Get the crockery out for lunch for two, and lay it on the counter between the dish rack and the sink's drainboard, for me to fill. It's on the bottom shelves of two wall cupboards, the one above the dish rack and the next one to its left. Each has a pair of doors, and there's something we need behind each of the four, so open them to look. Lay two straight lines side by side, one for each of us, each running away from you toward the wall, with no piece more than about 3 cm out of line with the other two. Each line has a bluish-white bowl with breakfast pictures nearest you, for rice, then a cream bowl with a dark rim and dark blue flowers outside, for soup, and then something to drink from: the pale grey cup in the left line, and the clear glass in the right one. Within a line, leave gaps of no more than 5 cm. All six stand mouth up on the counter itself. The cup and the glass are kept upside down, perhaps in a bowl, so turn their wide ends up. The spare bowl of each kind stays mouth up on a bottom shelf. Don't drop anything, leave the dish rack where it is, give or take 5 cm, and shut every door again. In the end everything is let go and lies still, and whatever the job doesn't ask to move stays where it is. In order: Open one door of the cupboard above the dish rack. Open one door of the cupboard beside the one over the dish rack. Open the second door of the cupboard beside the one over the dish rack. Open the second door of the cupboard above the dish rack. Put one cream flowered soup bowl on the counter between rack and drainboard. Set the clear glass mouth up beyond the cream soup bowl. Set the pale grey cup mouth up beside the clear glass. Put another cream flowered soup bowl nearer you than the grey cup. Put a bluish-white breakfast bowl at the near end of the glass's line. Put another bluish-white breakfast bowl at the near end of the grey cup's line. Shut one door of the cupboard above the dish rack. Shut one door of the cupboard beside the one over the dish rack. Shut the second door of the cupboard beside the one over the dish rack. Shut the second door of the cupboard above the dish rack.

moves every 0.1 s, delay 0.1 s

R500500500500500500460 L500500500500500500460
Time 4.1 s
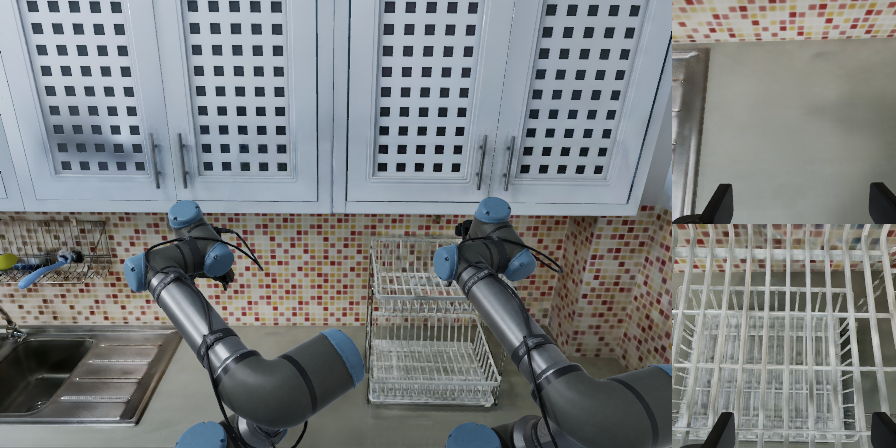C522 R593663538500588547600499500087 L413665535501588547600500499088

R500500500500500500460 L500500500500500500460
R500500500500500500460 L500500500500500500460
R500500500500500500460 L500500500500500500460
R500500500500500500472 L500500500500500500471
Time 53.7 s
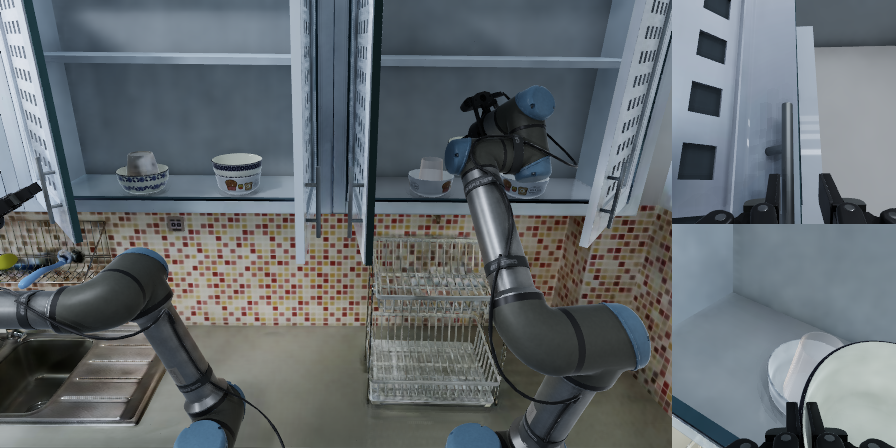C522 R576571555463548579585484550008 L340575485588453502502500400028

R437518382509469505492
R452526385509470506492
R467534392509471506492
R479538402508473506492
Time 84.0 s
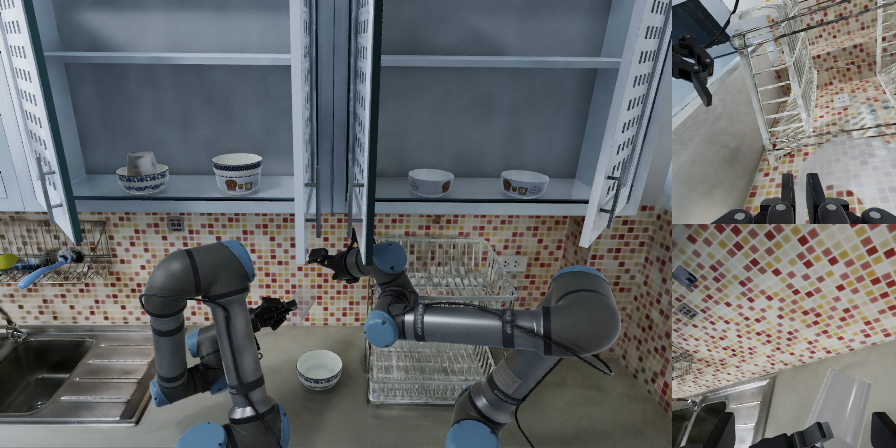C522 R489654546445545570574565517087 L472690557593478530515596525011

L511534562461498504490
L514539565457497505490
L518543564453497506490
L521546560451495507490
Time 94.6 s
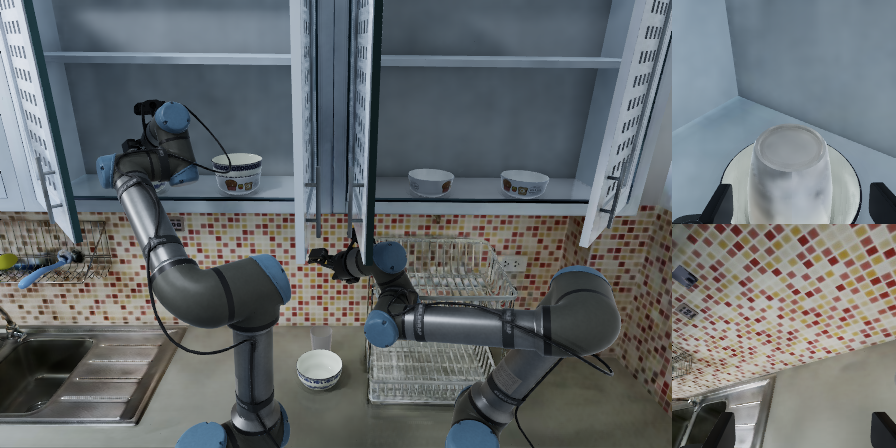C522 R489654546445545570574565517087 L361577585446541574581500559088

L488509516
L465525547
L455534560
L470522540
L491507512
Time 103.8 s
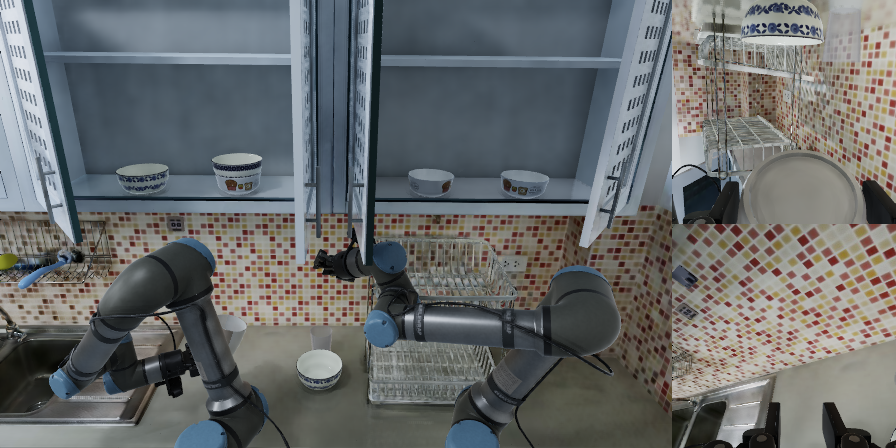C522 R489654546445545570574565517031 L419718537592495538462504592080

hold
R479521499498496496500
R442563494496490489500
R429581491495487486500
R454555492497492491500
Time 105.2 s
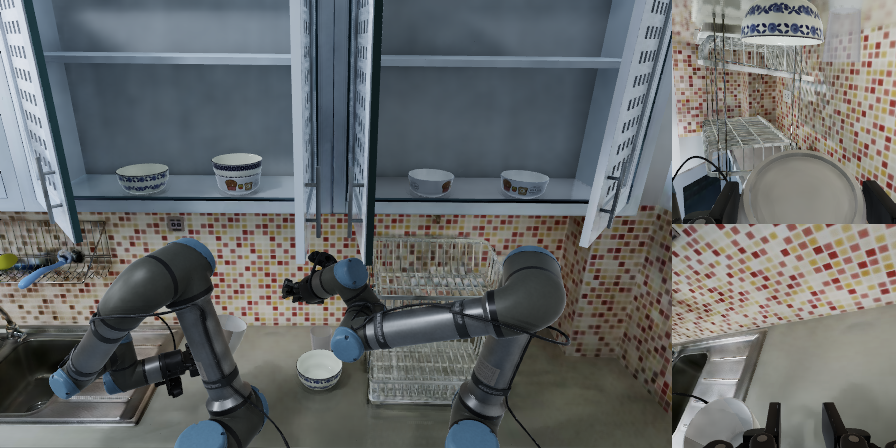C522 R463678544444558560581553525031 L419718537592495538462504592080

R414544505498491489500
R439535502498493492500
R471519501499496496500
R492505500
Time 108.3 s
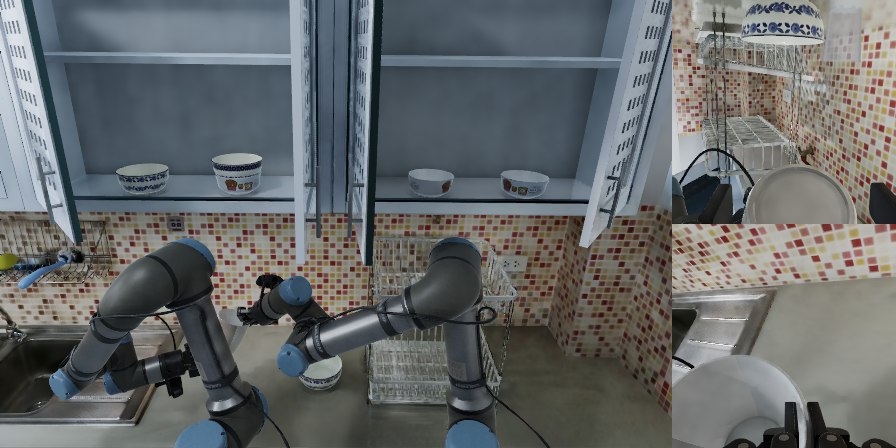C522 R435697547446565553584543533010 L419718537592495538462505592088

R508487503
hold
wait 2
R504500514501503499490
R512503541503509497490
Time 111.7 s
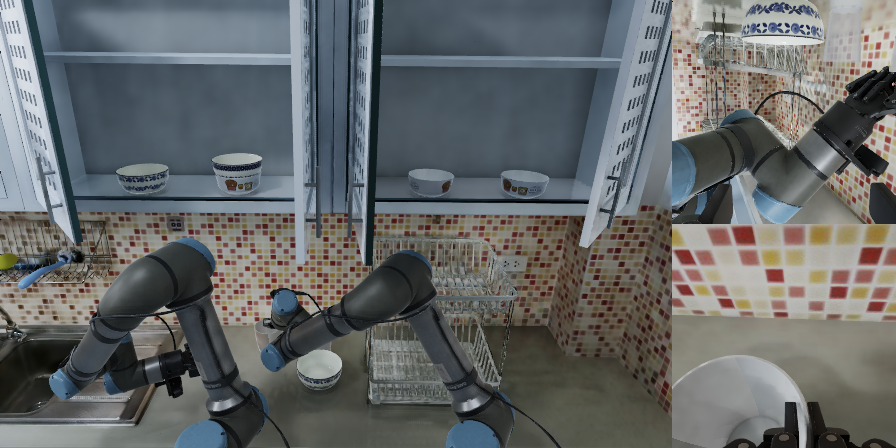C522 R452742600487573567599508511010 L419718537592495538462505592088

R500500500500500500521
R500494499500500500521
R501489497500500500512
R501483496
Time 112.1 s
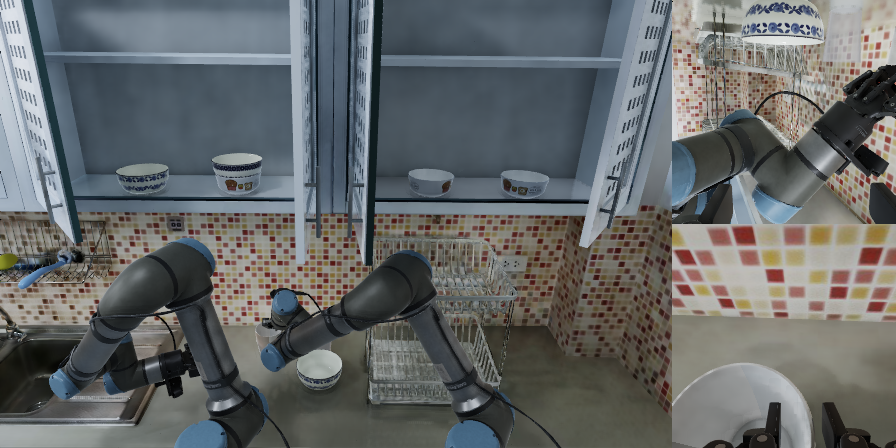C522 R452742600487573567599507511031 L419718537592495538462505592088

R501482496
R500488498
R500488497
R500487497
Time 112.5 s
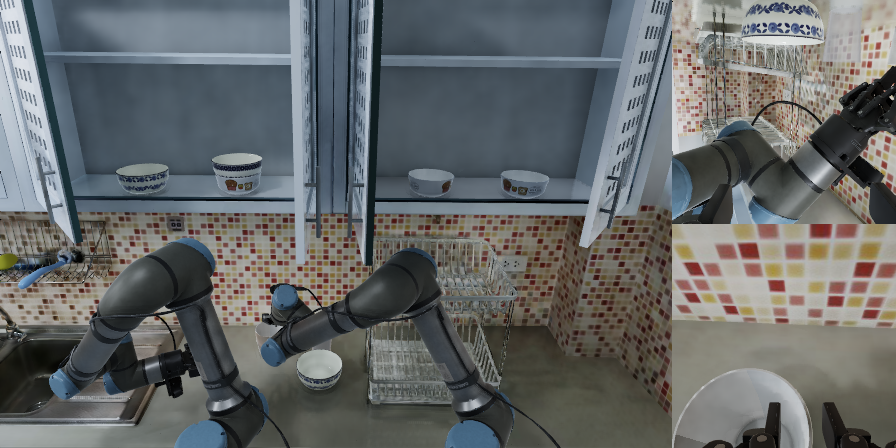C522 R452737599487573567599507511031 L419718537592495538462505592088

R501482496
R501485497
R500490498
R500496499
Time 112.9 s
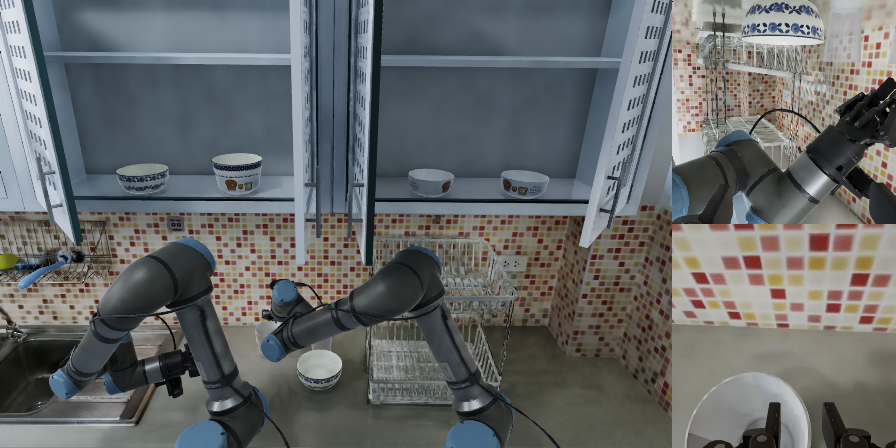C522 R453732598487573567599507511031 L419718537592495538462505592088

hold
hold
hold
hold
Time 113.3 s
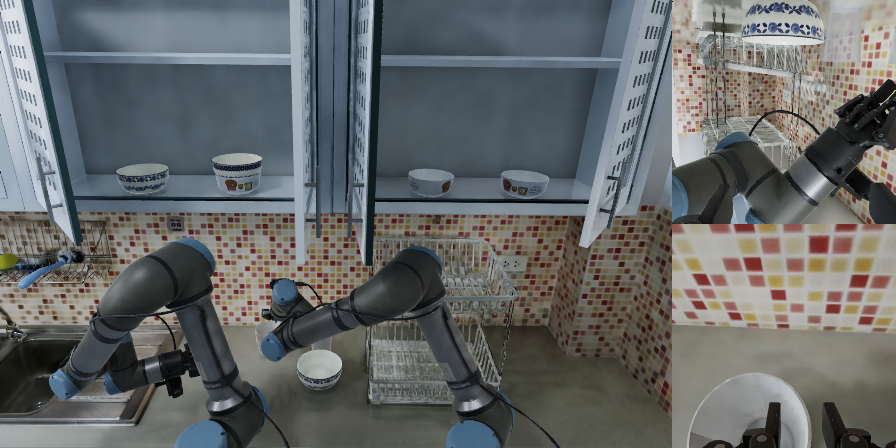C522 R453731598487573567599507511031 L419718537592495538462505592088

hold
R501493498500501501500
R504476490501502505500
R510451479502504511500
R517429468503506517500
R525415459504508522500
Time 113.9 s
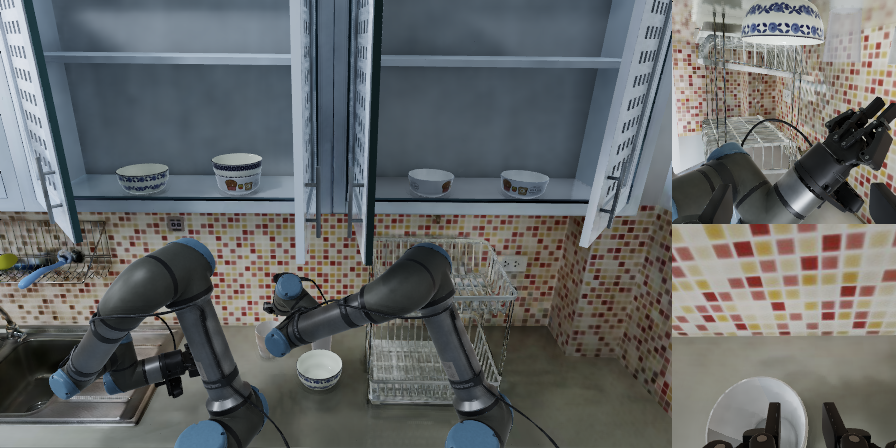C522 R455720593483571568598516508031 L419718537592495538462505592088

R533410452504508525500
R542412447503508527500
R548418445502508527500
R551430446501507527500
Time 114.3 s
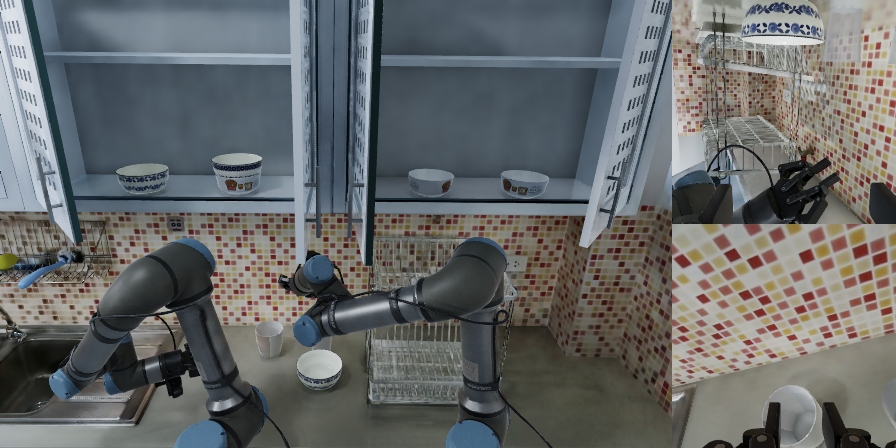C522 R469688576469561573589546499031 L419718537592495538462505592088

R549444451500506525500
R544458458500505522500
R534471468500503517500
R522484480500502511500
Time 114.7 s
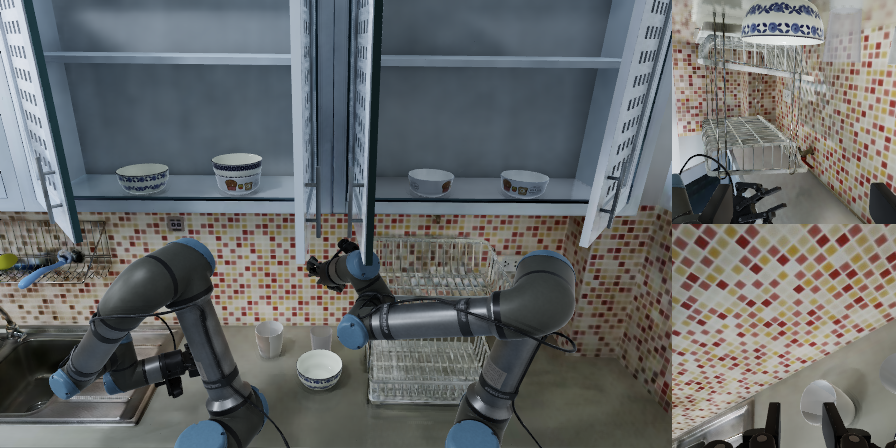C522 R487668560458551575571570493031 L419718537592495538462505592088

R510494491500501505500
R502500498
hold
hold
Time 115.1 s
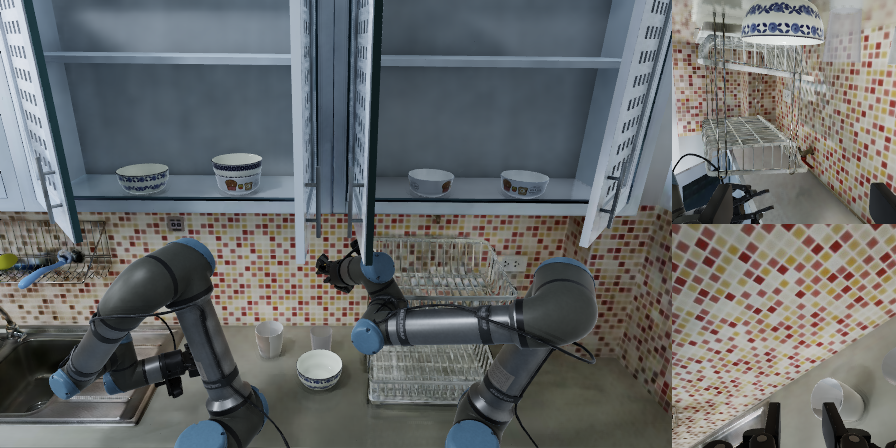C522 R491665556455548576565575491031 L419718537592495538462505592088

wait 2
R511488502500499499500
R542455503502497499500
R584411497506494499500
R619380479511492498500
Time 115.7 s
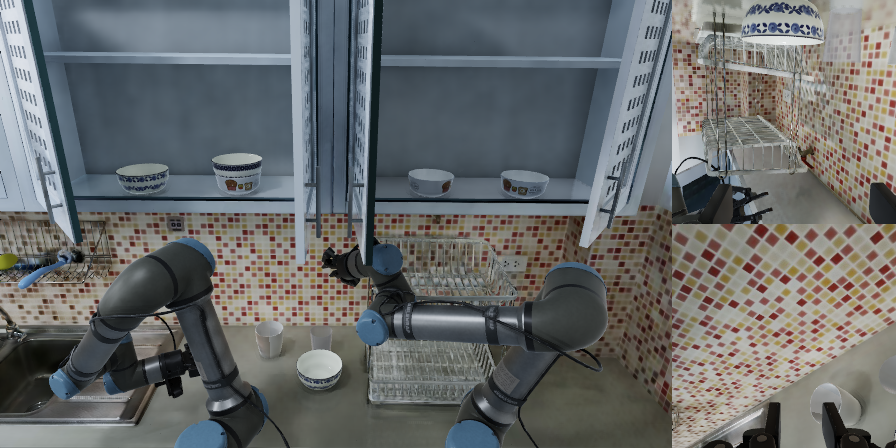C522 R500656557454547575566575494031 L419718537592495538462505592088

R584417479509494498500
R584422461510495498500
R578431449511495498500
R570438454510496498500
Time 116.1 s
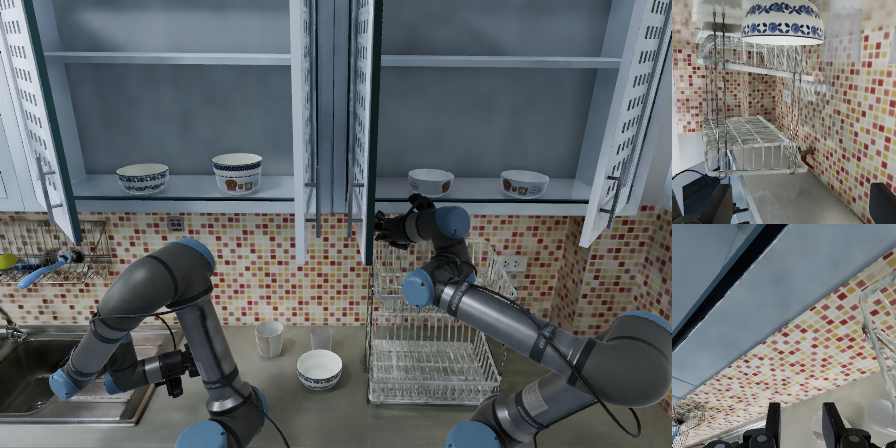C522 R534623549449539577568573508031 L419718537592495538462505592088

R535470469506498498500
R511490489
R509491491
hold
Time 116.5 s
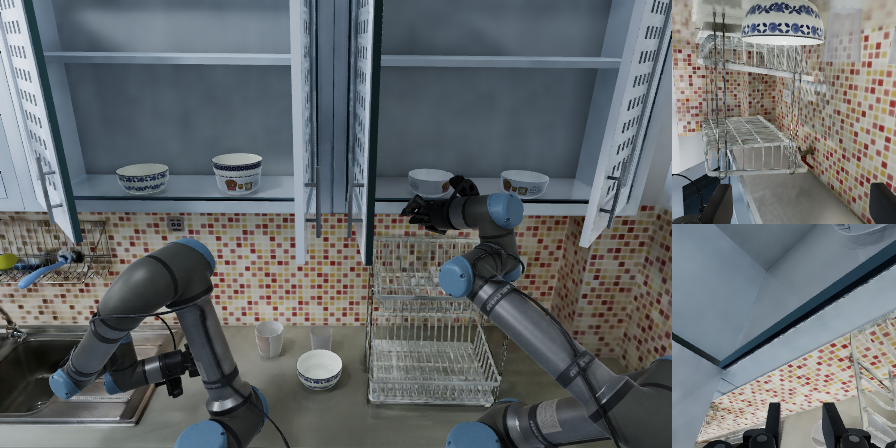C522 R549610538447533578568571516031 L419718537592495538462505592088

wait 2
R501497502500500499500
R501492509501500494500
R502484519502500487500
R503477529502499480500
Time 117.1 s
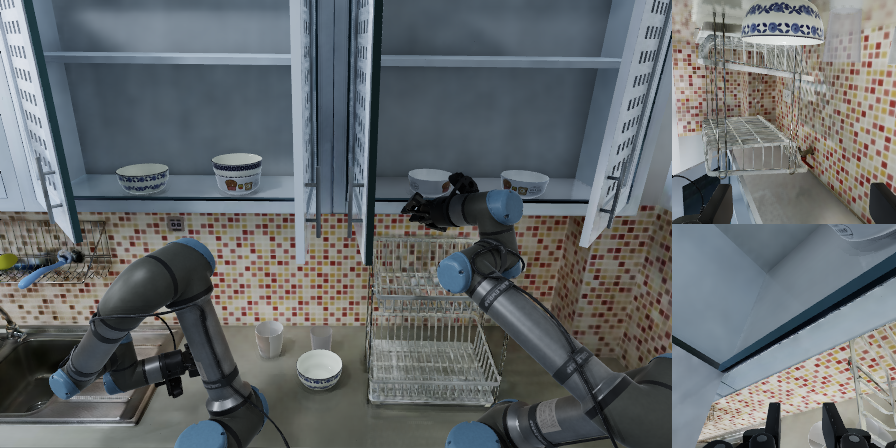C522 R549608540449535578571568517031 L419718537592495538462505592088

R506473537502499475500
R507471543501498471500
R509472548500497468500
R512475551499495467500
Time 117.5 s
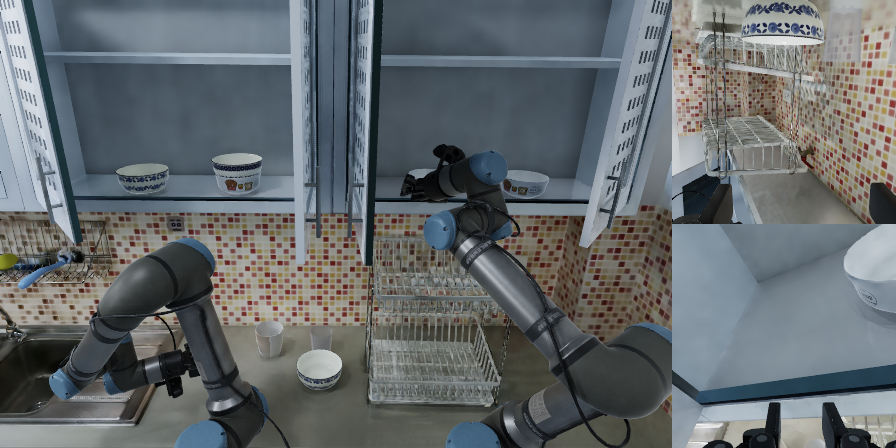C522 R550598554460547579589542520031 L419718537592495538462505592088

R515480551498494467500
R516485549497493468500
R517489545495492470500
R518494540495492473500
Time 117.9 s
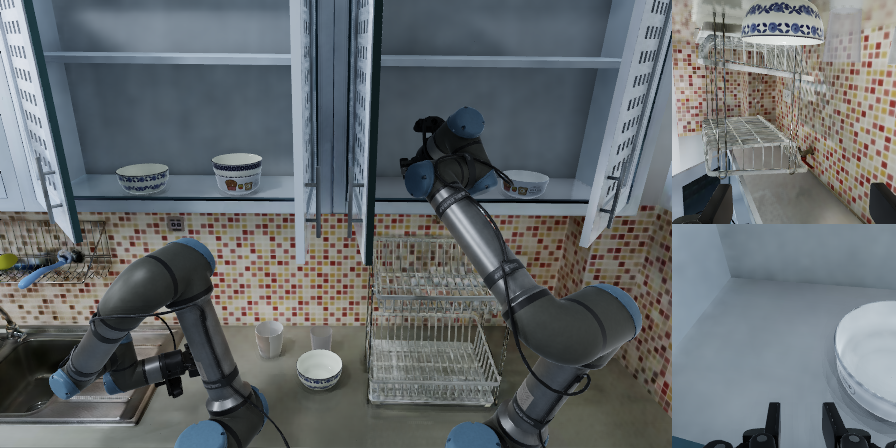C522 R555591572476561576596503527031 L419718537592495538462505592088

R517498534495493478500
R513500525496495484500
R508501515497497490500
R504501506498498495500
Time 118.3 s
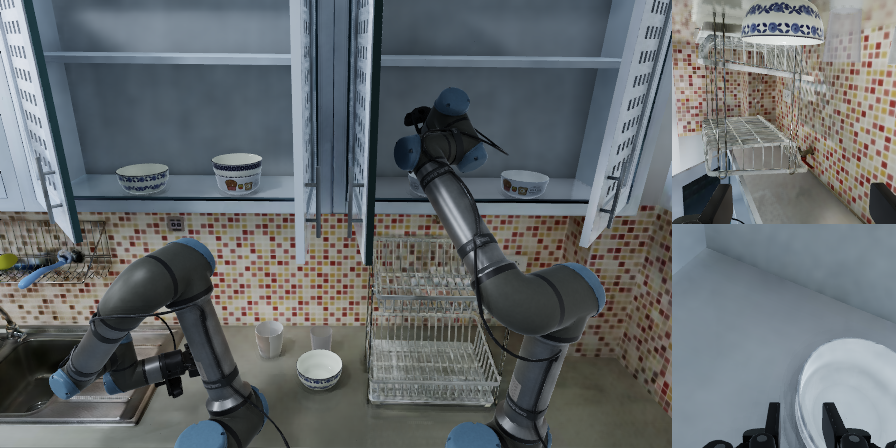C522 R560590583488569571591480536031 L419718537592495538462505592088

R501501502
hold
hold
hold
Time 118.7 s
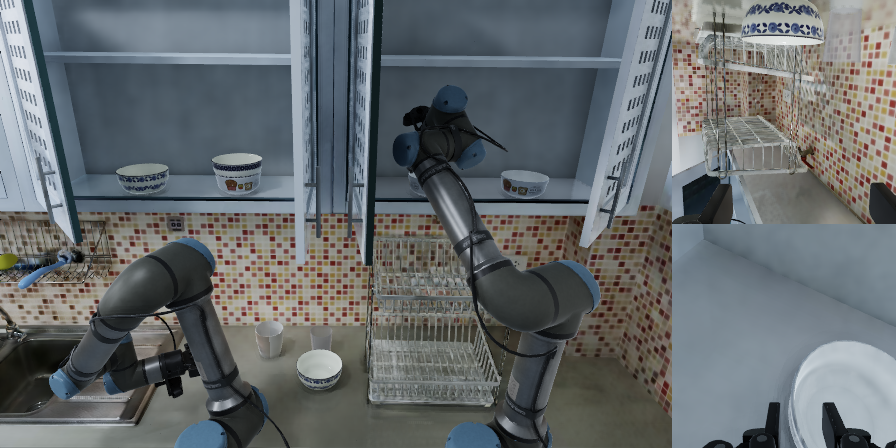C522 R560590584489570570590477537031 L419718537592495538462505592088

hold
L500500500500500500460
L500500500500500500460
L500500500500500500460
L500500500500500500460
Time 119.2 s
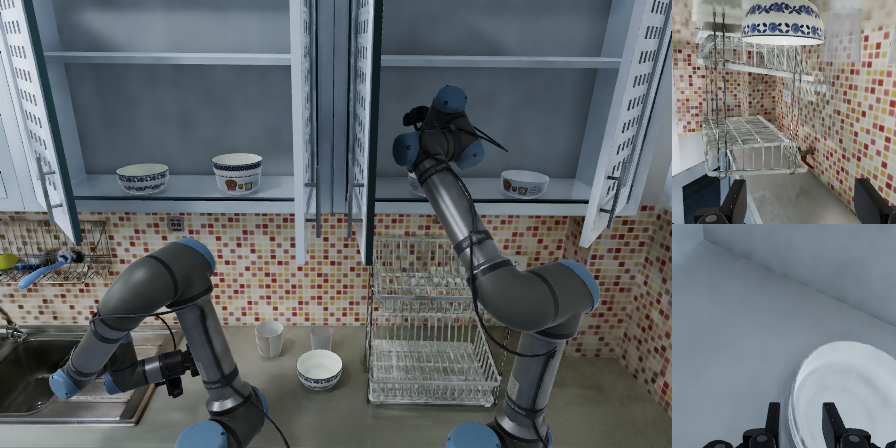C522 R560590585489570570590477537031 L419718537592495538462505592065

L500500500500500500474
L500500500500500500485
hold
hold
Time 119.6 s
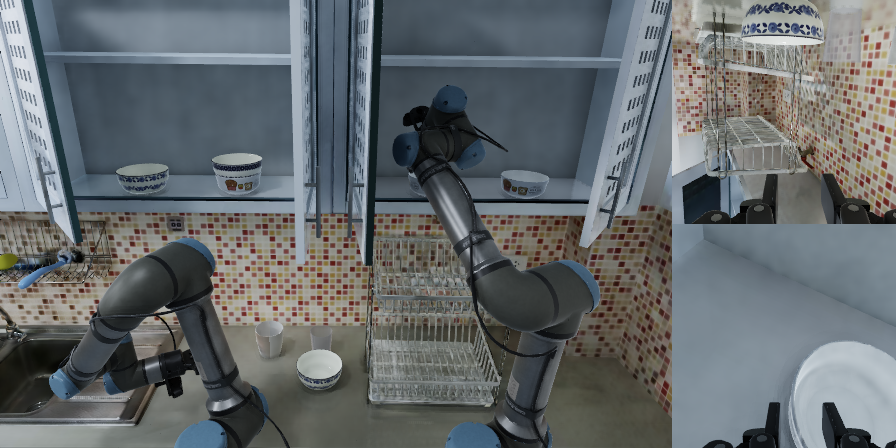C522 R560590585489570570590477537031 L419718537592495538462505592032

hold
L503496500500503503500
L510484499501513511500
L521466497501525522500
L532446493502534534500
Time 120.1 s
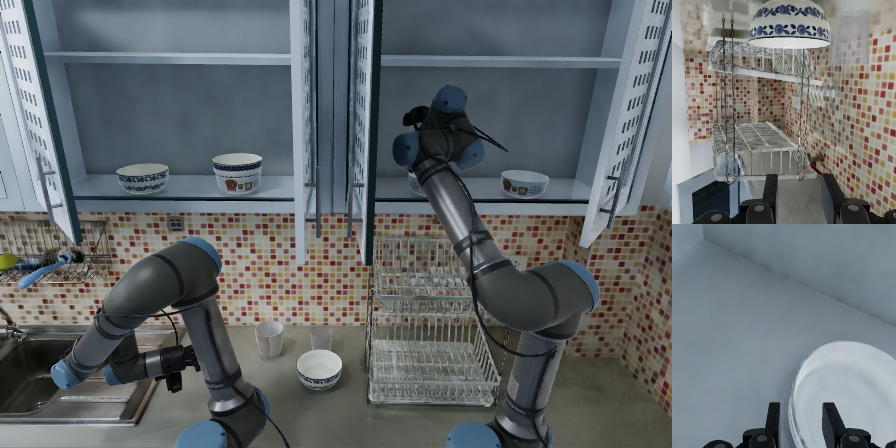C522 R560590585489570570590477537031 L421715537596502529471502596032

L542427487504537543500
L549412479507535548500
L551405470511530549500
L548408462514522544500
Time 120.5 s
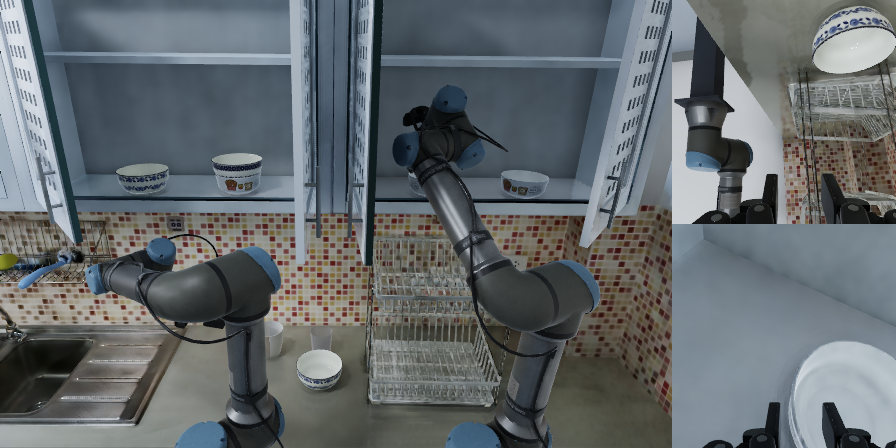C522 R560590585489570570590477537031 L437688532584553489516495599032

L539421461515515535500
L525447471511508522500
L511476486505503510500
L502495497
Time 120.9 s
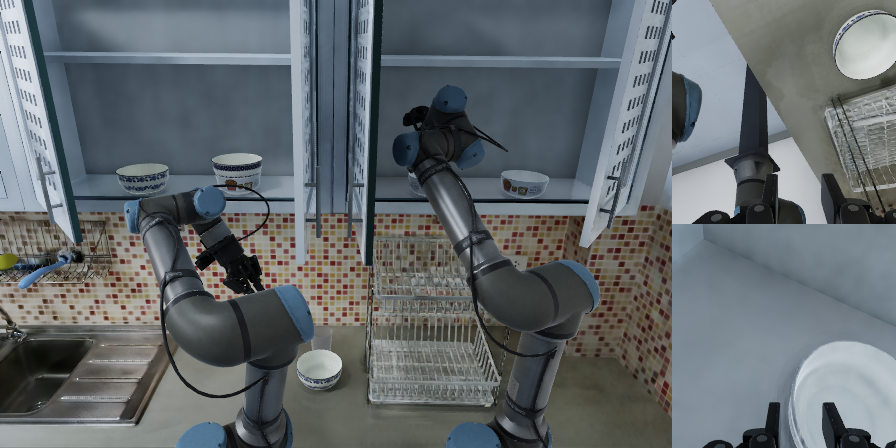C522 R560590585489570570590477537031 L450662521553584486536492593032

hold
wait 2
L493490509507501502500
L477459530525503510500
L458412549546505521500
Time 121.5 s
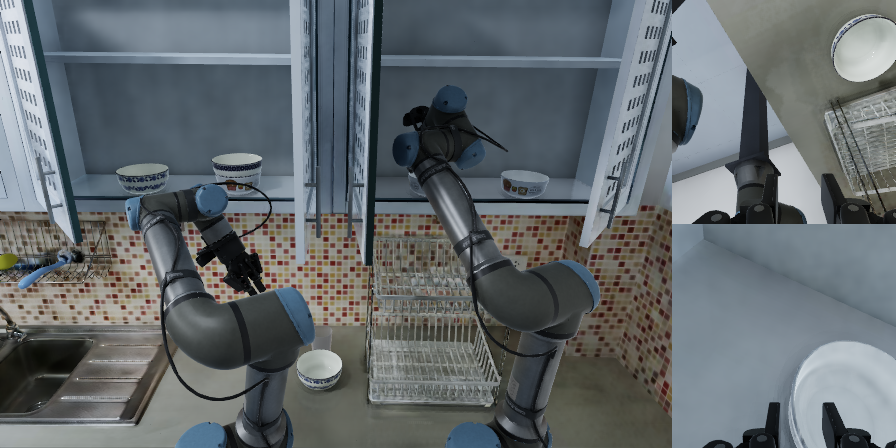C522 R560590585489570570590477537031 L449659522550586490538488592032

L449364552560507532500
L467400530541505523500
L476391513538505526500
L484390501535504527500
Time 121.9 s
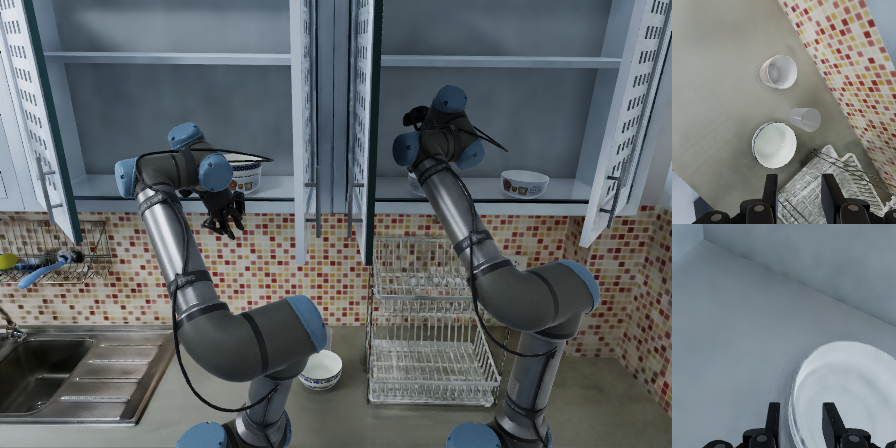C522 R560590585489570570590477537031 L433621537521589541554455571032

L487383496536504528500
L497445495516502513500
L500486498504501504500
hold
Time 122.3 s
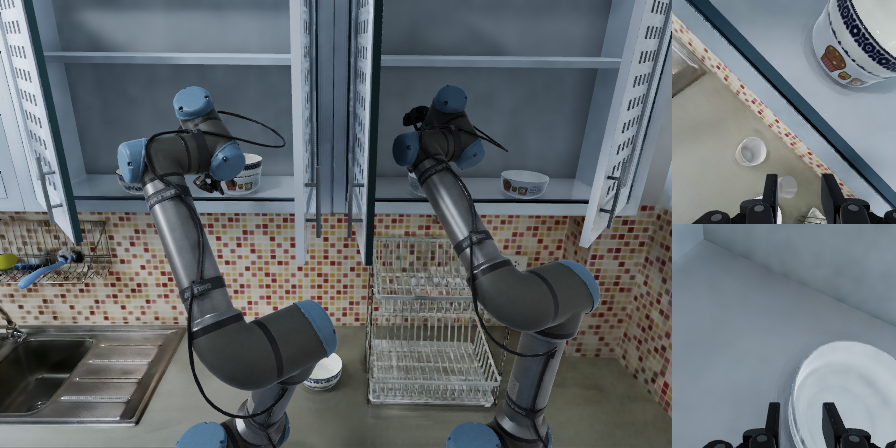C522 R560590585489570570590477537031 L430590536500574567569452554032

hold
hold
hold
L495496511501503502500
L481486541504510509500
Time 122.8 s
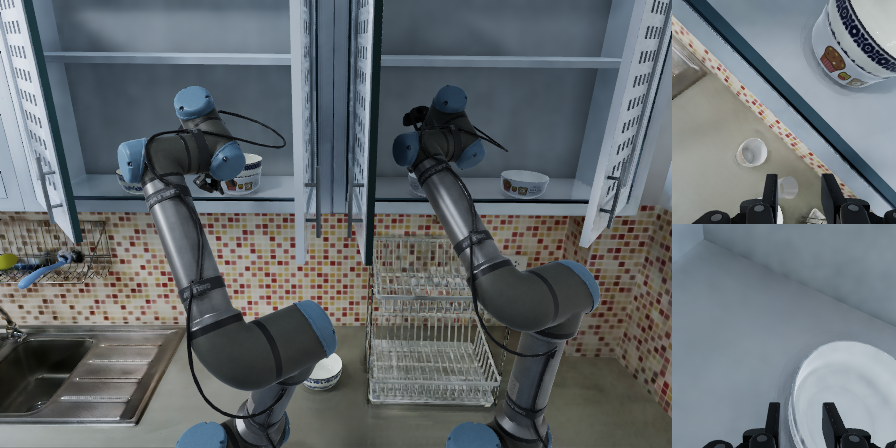C522 R560590585489570570590477537031 L429590536500574567570452553032

L464474580509519517500
L455471611512526524500
L456476621513527526500
L467486610512524524500
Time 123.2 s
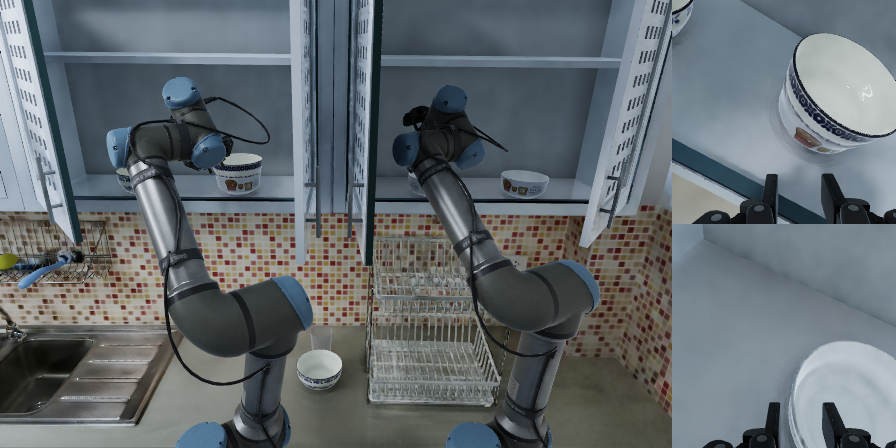C522 R560590585489570570590477537031 L416582565501567574589466530032

L480494576508516517500
L492498535504507508500
L498499509
L500499500
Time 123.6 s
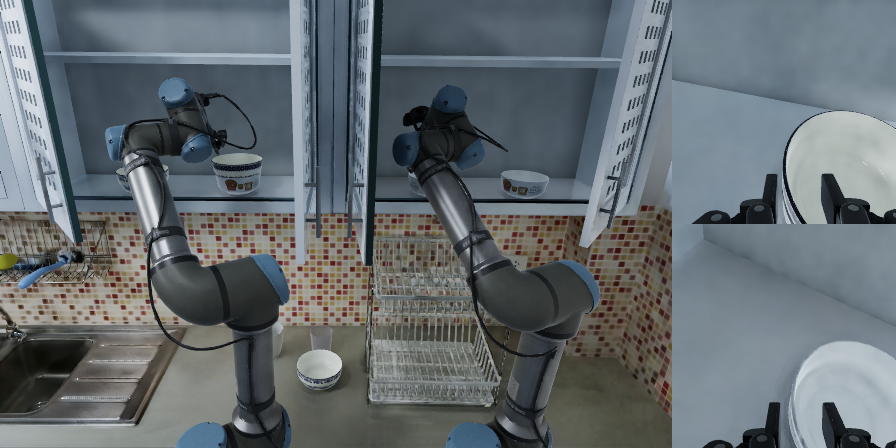C522 R560590585489570570590477537031 L408579589502561579598483511032

hold
hold
L498511511
L497533531
L497543539
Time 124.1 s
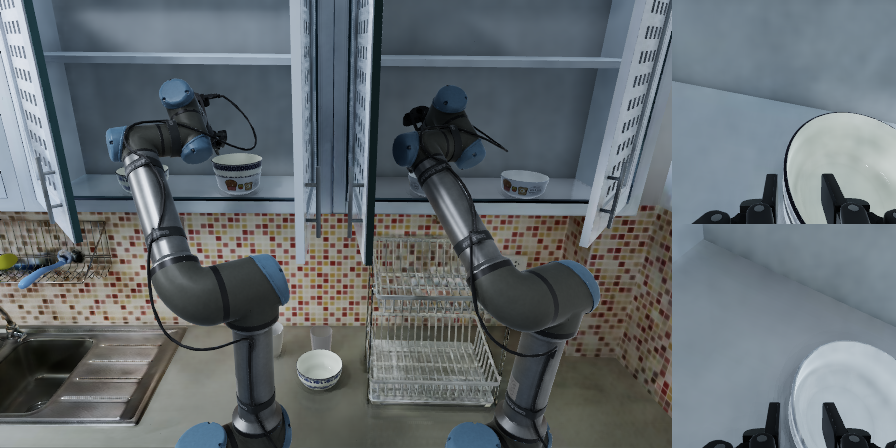C522 R560590585489570570590477537031 L407581592502561580598483511032

L498530526
L499509508
hold
hold
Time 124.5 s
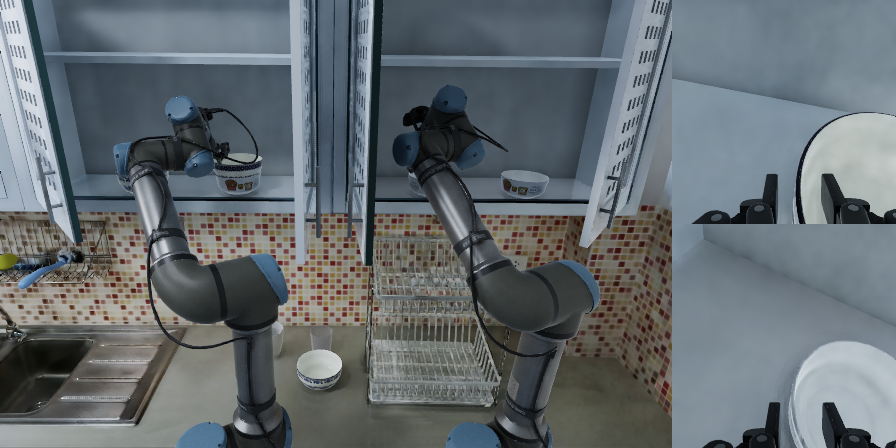C522 R560590585489570570590477537031 L406590600502561580598483511032

hold
L500501501500500500469
L500500500500500500469
L500500500500500500470
L500500500500500500485
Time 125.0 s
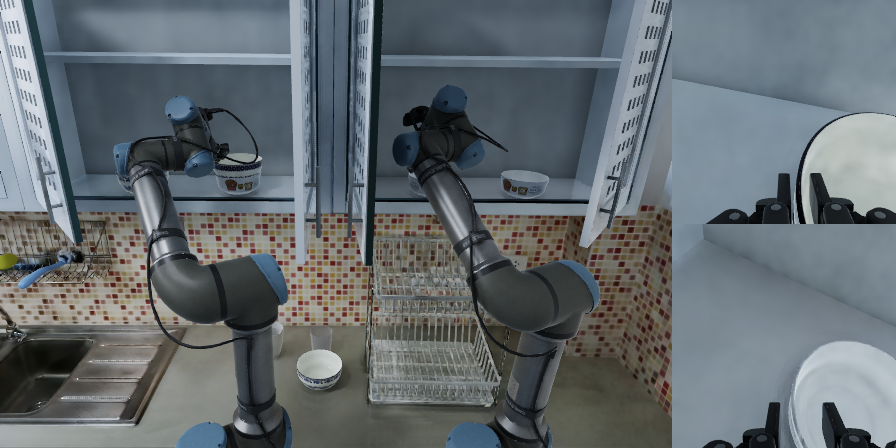C522 R560590585489570570590477537031 L406590600502561580598483511012

L500500500500500500492
L500500500500500500492
L500494500500500500492
L500488500
L500483500
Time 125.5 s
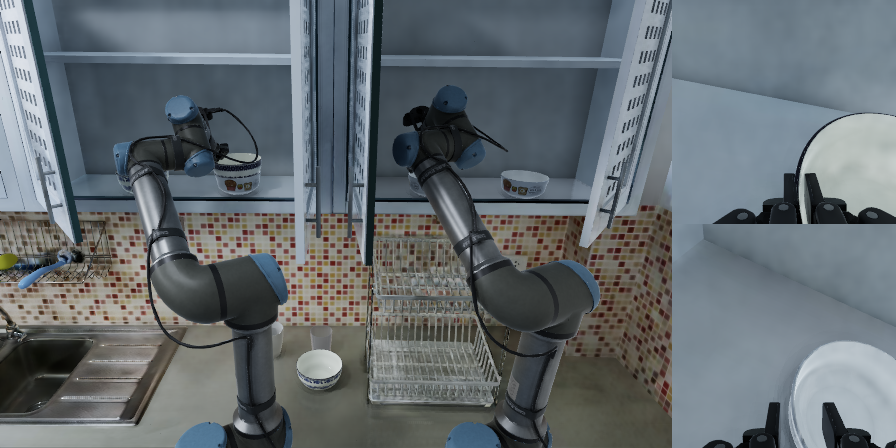C522 R560590585489570570590477537031 L406590600502561579598483511009

L500482499
L500488499
L500488500
L500487500
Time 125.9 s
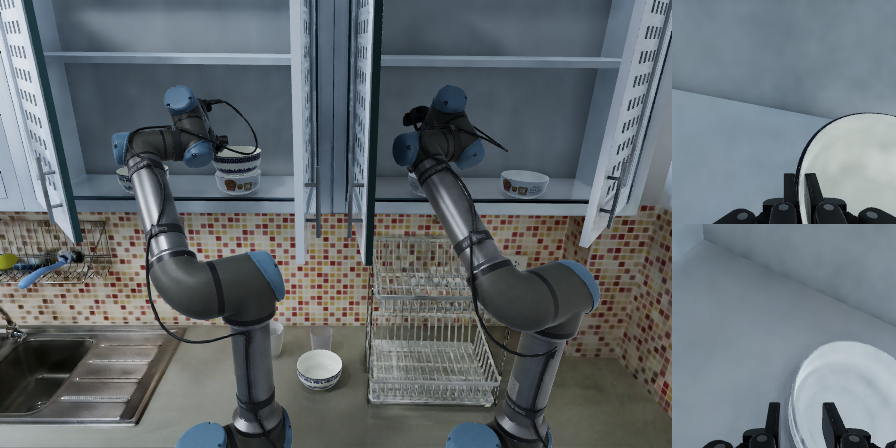C522 R560590585489570570590477537031 L406584599502561579598483511009

L500483500
L501490500
L500496500
hold
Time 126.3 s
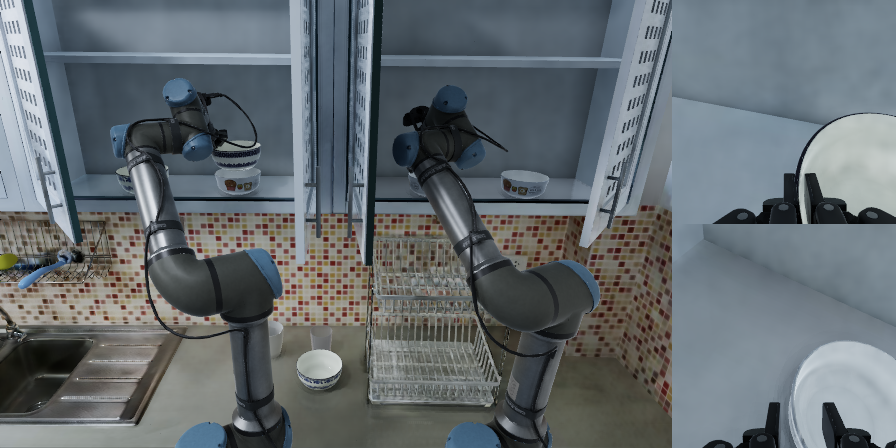C522 R560590585489570570590477537031 L406580600502561579598483511009

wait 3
L503497494501501501492
L510492479502502504492
L521487456504504508492
L531485435506505513492
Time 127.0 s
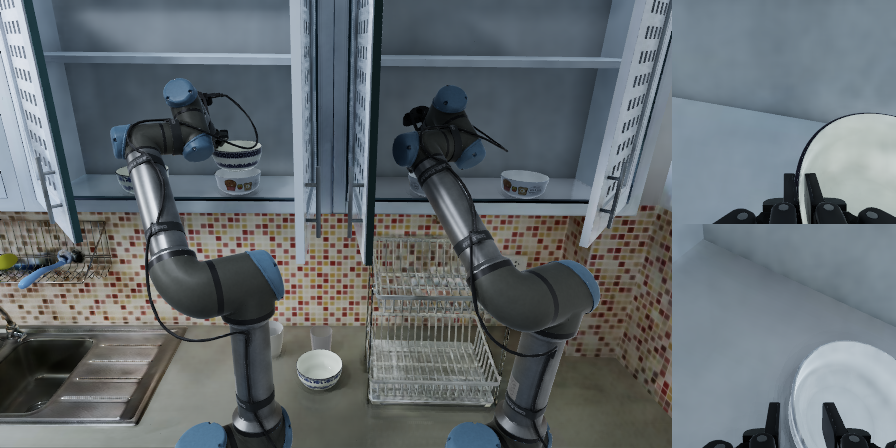C522 R560590585489570570590477537031 L409579595502560580599485509009

L538488419508506516492
L542495410509507518492
L543503407509507519492
L542513411508507519492
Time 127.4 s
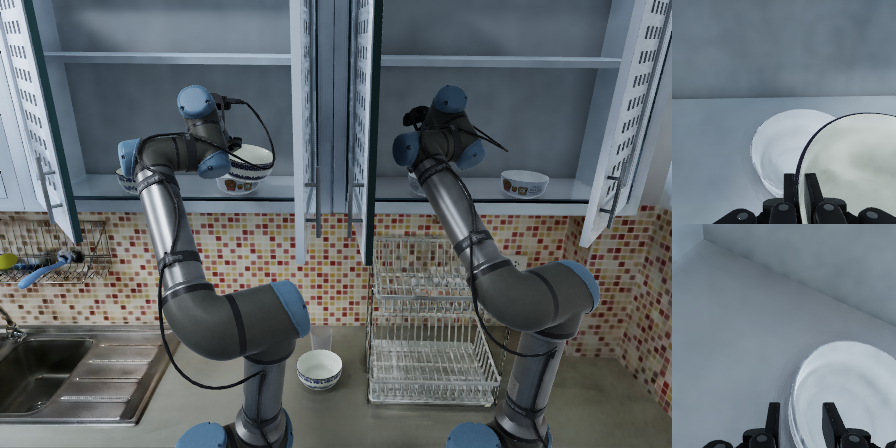C522 R560590585489570570590477537031 L424576567497552585600505501009

L537520419507506518492
L532524431506505516492
L524522449505503512492
L515515469503502508492
